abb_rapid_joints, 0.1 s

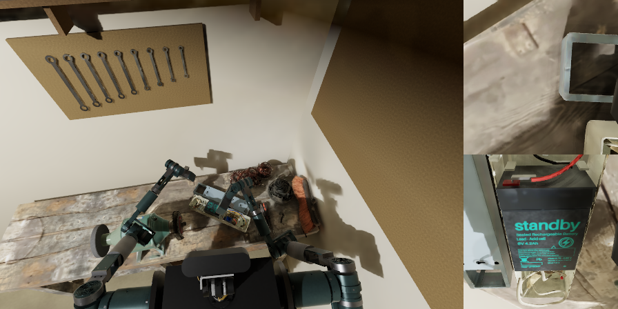R joints -63 108 70 -85 6 102 146, 476 -4 148, 13 29 -95, -88 48 3, 80. L joints -137 -91 132 -65 -26 83 -11, 680 200 163, 30 -15 -94, -47 -88 0, 79. Camera -72 -32 1307, 62 -4 -78, -8 -100 -1
T_ROB_R: MoveAbsJ [-63.5,107.9,70.5,-85.3,5.8,102.1,145.7], vmax, fine, tool0;
T_ROB_R: g_MoveTo 79.7;
T_ROB_L: MoveAbsJ [-136.9,-91.1,132.4,-65.3,-25.6,83.0,-11.4], vmax, fine, tool0;
T_ROB_L: g_MoveTo 79.3;

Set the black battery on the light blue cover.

T_ROB_R: MoveAbsJ [-61.6,107.4,66.5,-82.6,7.5,98.5,149.3], vmax, fine, tool0;
T_ROB_R: g_MoveTo 80.0;
T_ROB_L: g_MoveTo 80.0;
